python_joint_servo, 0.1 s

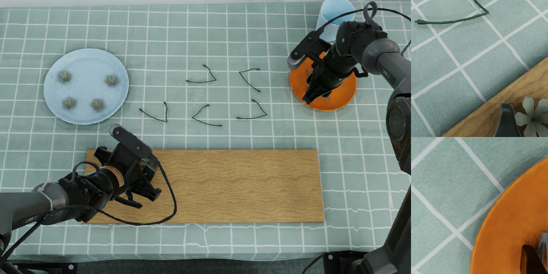R joints 4 122 -78 6 46 -53, 401 -261 16, 9 9 -99, 73 -69 0, 14. L joints -38 96 -21 0 -18 -2, 238 105 29, 48 -40 -78, -63 -77 0, 33. Camera -2 10 847, 34 -3 -94, -3 -100 2
right.servo_j([0.075, 2.126, -1.354, 0.104, 0.809, -0.917])
right.gripper.move(0.014)
left.servo_j([-0.662, 1.673, -0.363, 0.005, -0.312, -0.040])
left.gripper.move(0.033)

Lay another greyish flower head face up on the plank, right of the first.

right.gripper.move(0.015)
left.servo_j([-0.670, 1.680, -0.349, 0.000, -0.324, -0.044])
left.gripper.move(0.021)
